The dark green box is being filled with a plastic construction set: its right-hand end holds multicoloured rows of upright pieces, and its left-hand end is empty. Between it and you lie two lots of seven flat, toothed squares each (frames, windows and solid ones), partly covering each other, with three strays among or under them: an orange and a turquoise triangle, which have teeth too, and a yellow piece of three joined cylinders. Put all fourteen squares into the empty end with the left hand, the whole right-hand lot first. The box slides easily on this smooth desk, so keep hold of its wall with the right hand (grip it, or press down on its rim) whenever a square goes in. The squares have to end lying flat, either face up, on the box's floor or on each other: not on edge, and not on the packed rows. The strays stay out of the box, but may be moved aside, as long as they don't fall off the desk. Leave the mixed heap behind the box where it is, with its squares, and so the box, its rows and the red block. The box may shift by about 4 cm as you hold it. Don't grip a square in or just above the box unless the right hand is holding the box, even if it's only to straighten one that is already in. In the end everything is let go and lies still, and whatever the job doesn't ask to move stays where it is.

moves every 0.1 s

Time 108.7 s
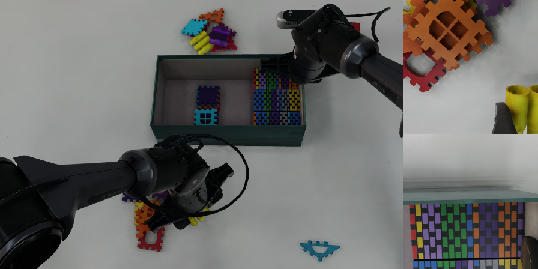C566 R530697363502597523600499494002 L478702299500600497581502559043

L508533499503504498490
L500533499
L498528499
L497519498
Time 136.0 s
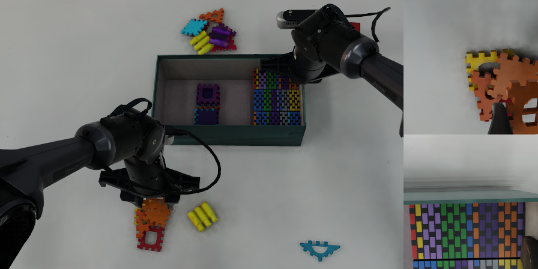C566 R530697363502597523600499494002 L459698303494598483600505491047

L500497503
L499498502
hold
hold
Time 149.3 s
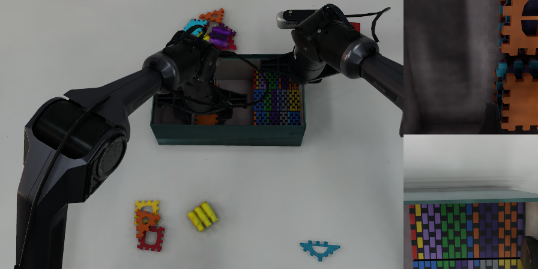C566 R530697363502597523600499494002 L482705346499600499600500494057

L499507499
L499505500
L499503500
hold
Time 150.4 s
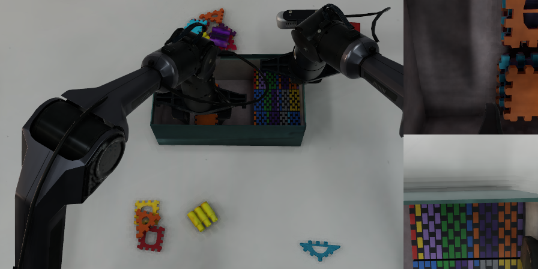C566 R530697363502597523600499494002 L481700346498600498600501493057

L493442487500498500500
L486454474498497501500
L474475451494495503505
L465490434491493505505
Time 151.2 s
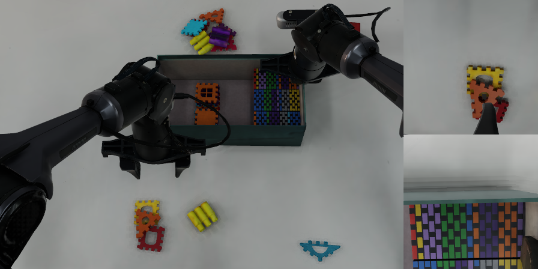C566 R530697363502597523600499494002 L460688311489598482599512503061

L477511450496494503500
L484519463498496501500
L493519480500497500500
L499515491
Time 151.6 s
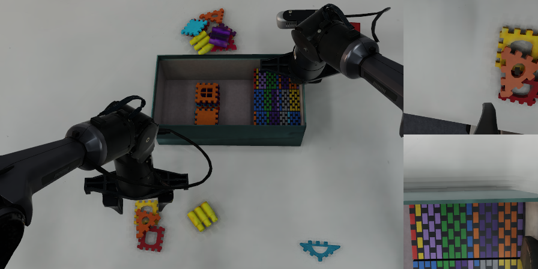C566 R530697363502597523600499494002 L453694300487597479599515506061

L503507498
L503503498
L502501497
L502501497
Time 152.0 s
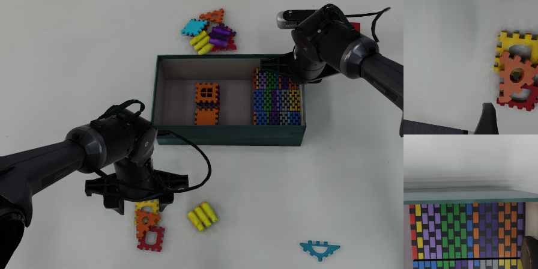C566 R530697363502597523600499494002 L453695300488597480599514507061

L502501497
L502500497
L502500498
L502500498
hold
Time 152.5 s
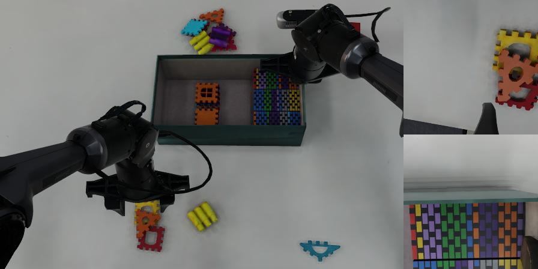C566 R530697363502597523600499494002 L454695300488597480599514507061

hold
hold
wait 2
L499512499499500499500
L499523499499500497500
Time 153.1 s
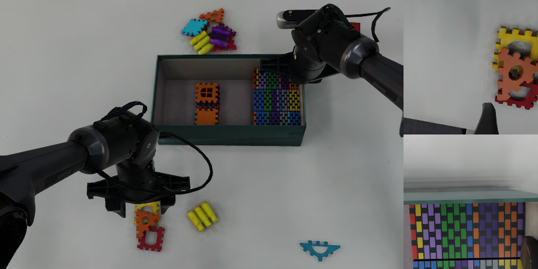C566 R530697363502597523600499494002 L454697299488597478599514508061

L499534499499501496500
L499539500500501496500
L499532501501501497500
L499523501
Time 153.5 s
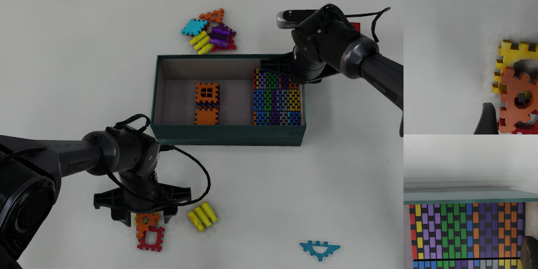C566 R530697363502597523600499494002 L454708298491597477599511507061

L499513501
L499509502
L499506502
L499505501
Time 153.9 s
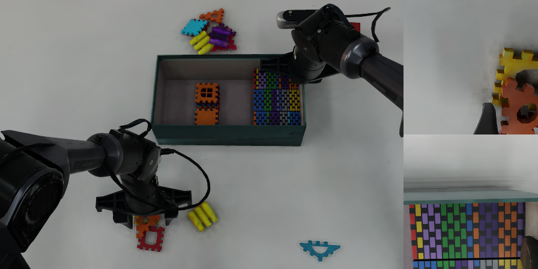C566 R530697363502597523600499494002 L454711298491597478599511507061

L499503501
L498502501
L498501502501500499474
L499501502501500499474
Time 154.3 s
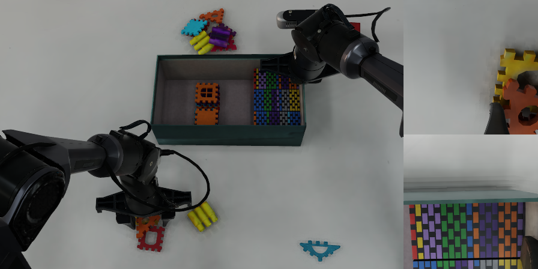C566 R530697363502597523600499494002 L454712297491597478599510507048

L499501502501500500485
L499501502501500500491
L499501502501500500491
L499500501500501500491
L499490500
L498479500
L499475501
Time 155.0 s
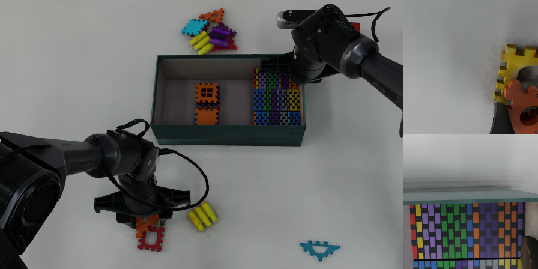C566 R530697363502597523600499494002 L453710297492597478599510507045

L500475501
L501482503
L502488504
L502492504
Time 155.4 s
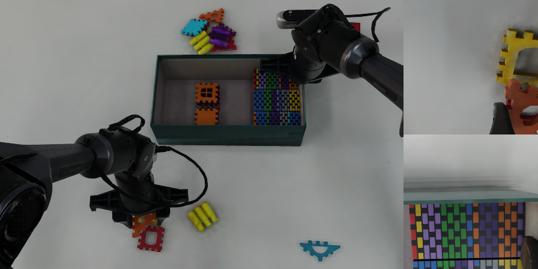C566 R530697363502597523600499494002 L453706296491597476599511507045

L502494505
L502494505
L502494505
L501495504
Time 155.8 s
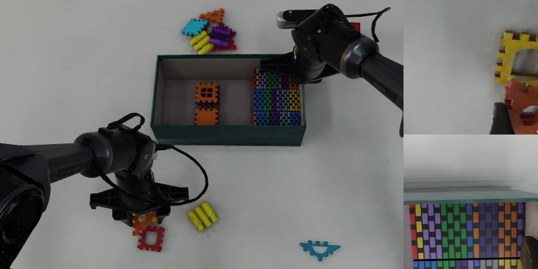C566 R530697363502597523600499494002 L453705297492597477599510507045

L500497502
hold
hold
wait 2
L486500498505499498490
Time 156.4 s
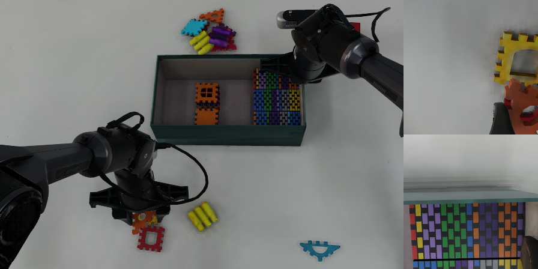C566 R530697363502597523600499494002 L453704298492597478599510507045

L472501496509499497490
L455503493515500495490
L446505492518502494490
L457516495515502496490
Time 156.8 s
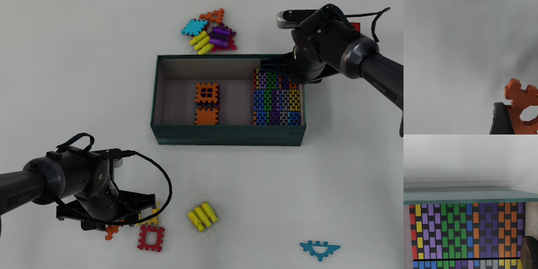C566 R530697363502597523600499494002 L441704296497599489599504511045

L471526497510503497490
L487527501506503499490
L494525500503503499490
L499517498
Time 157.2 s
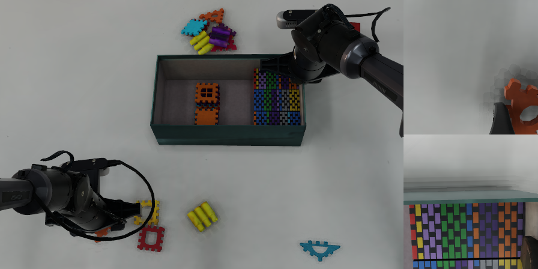C566 R530697363502597523600499494002 L434711296499600499600501508045

L499512496
L500507495499500500514
L500506494499499500514
L500505494499499500510
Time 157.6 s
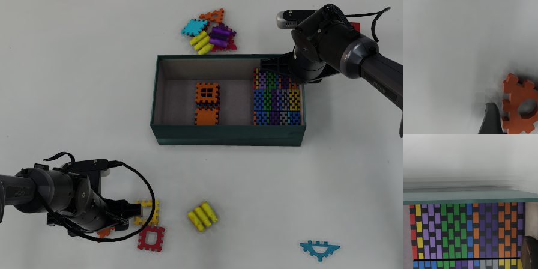C566 R530697363502597523600499494002 L434712297500600500600500507057

L499505494
L499504496
L500502498
hold
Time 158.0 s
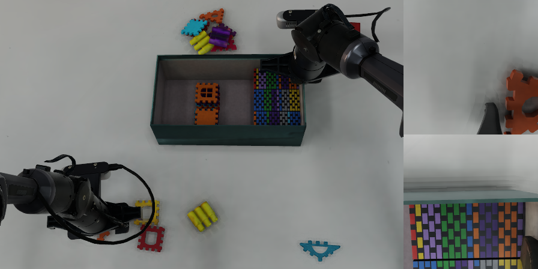C566 R530697363502597523600499494002 L434713295500600499600500508057

hold
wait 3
L500488499
L500476499
L508462496501503501500
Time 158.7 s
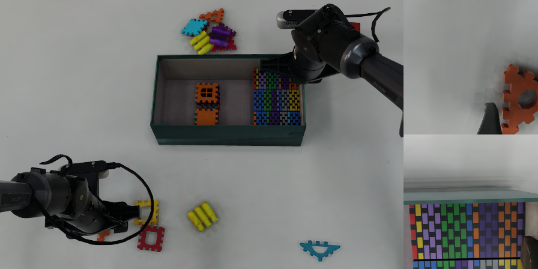C566 R530697363502597523600499494002 L434710295500600500600500508057

L517453494501507501500
L534455492504514502500
L546461488506519503500
L546477488506516503500
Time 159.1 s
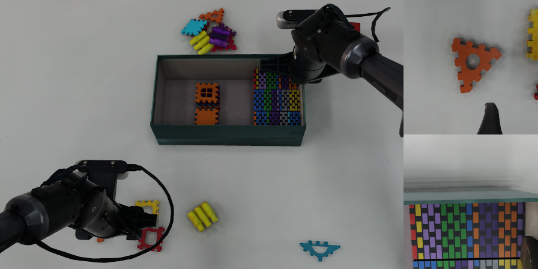C566 R530697363502597523600499494002 L445698291499600503600502493057

L541489490506511502500
L529499496504506501500
L520503499503503500500
L512503503
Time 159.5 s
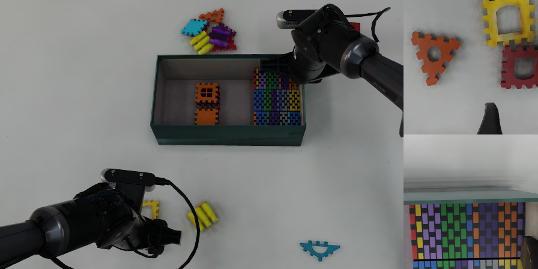C566 R530697363502597523600499494002 L453697287496600505599504486057

L508500505
L505498505
L504497505
L504497505
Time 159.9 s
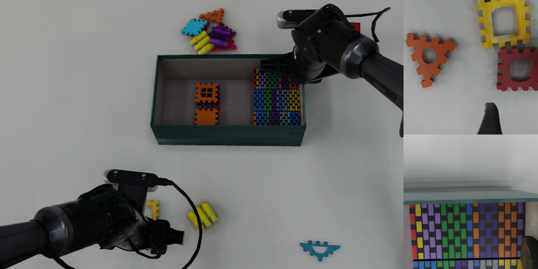C566 R530697363502597523600499494002 L454698287497600506599504486057

L504497505
L503497504
L502498503
hold
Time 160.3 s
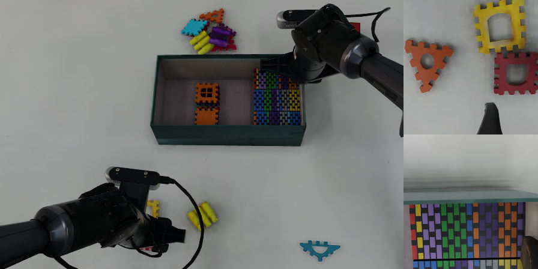C566 R530697363502597523600499494002 L454697288497600507599504485057

hold
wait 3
L500511500
L501522502
L501533503
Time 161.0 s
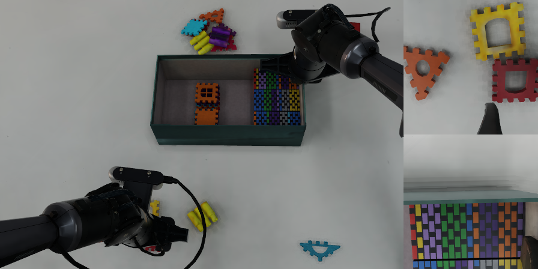C566 R530697363502597523600499494002 L455701289497600507599504485058

L499538502
L498531501
L497523500
L497515499
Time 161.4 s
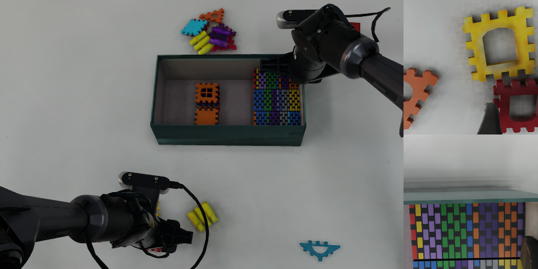C566 R530697363502597523600499494002 L456710290498600508599504484058

L496511498
L495508497
L495507496
L494505496
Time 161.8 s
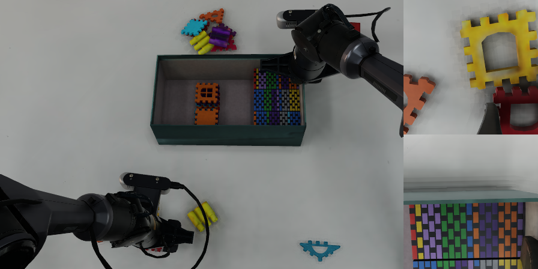C566 R530697363502597523600499494002 L457712291498600509599503484058

L494505496
L495505495
L495504495
L495504495
